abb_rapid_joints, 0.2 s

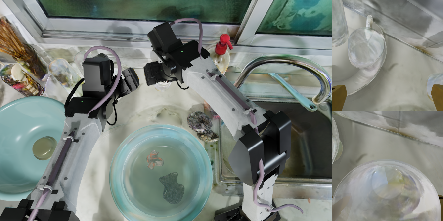R joints 15 121 110 -54 3 16, 496 -106 146, 43 6 -90, -1 -100 -8, 75. L joints -20 112 90 -24 1 -29, 505 44 155, 65 -25 -72, 2 -94 35, 86. Camera 140 0 754, 35 -12 -93, -29 -96 1
T_ROB_R: MoveAbsJ [14.9,120.9,110.3,-53.9,3.3,16.0], vmax, fine, tool0;
T_ROB_R: g_MoveTo 74.8;
T_ROB_L: MoveAbsJ [-20.4,112.4,90.4,-24.0,1.5,-28.9], vmax, fine, tool0;
T_ROB_L: g_MoveTo 86.4;

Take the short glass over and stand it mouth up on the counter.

T_ROB_R: MoveAbsJ [12.4,122.5,108.1,-52.6,5.5,10.5], vmax, fine, tool0;
T_ROB_R: g_MoveTo 34.1;
T_ROB_L: MoveAbsJ [-23.2,119.3,98.6,-30.3,-13.6,-19.8], vmax, fine, tool0;
T_ROB_L: g_MoveTo 85.7;
